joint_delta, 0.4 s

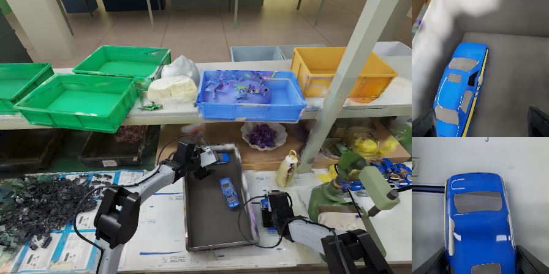R joints 11 85 29 0 7 8, 315 -273 22, 57 -2 -82, 1 -100 3, 53. L joints -29 128 100 -11 18 41, 509 -31 127, 50 -62 -60, -86 -34 -37, 74. Camera -80 -21 890, 70 0 -71, -3 -100 -3

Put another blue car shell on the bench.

R499495499498501501459 L500500500500502500501
